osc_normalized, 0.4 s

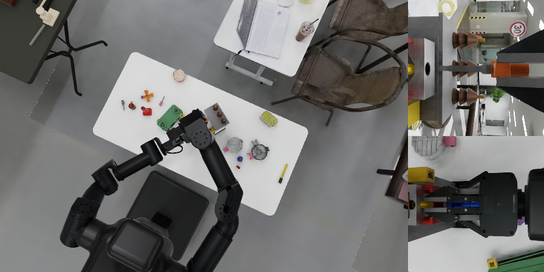R 559 15 303, 15 -9 -99, 54 84 1, 10. L 570 8 192, 84 -54 1, -54 -84 0, 10. Camera 423 -72 1383, 9 4 -100, 45 -89 0

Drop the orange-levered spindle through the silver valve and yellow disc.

[-0.002, 0.003, -0.011, 0.000, 0.000, 0.000, 1.00, 0.000, 0.000, 0.000, 0.000, 0.000, 0.000, 1.00]
